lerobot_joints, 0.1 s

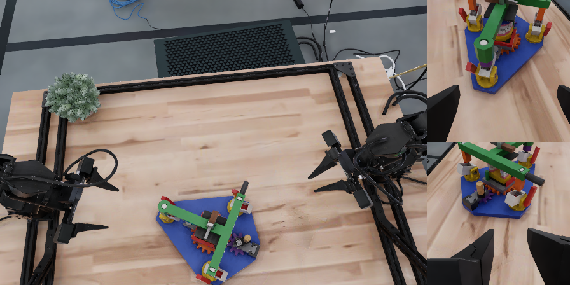R joints 14 24 23 -32 1 0, -49 -236 167, -18 82 -54, 98 22 0, 28. L joints -13 26 26 -34 0 0, -56 237 168, -20 -79 -59, -97 24 1, 79. Camera -247 8 884, 41 -3 -91, -10 -99 -2
{"right_j1.pos": 14.5, "right_j2.pos": 23.9, "right_j3.pos": 23.4, "right_j4.pos": -31.8, "right_j5.pos": 0.6, "right_j6.pos": 0.2, "right_grip.pos": 36, "left_j1.pos": -13.1, "left_j2.pos": 26.1, "left_j3.pos": 26.4, "left_j4.pos": -34.4, "left_j5.pos": -0.1, "left_j6.pos": -0.2, "left_grip.pos": 99}

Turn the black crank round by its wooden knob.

{"done": true}
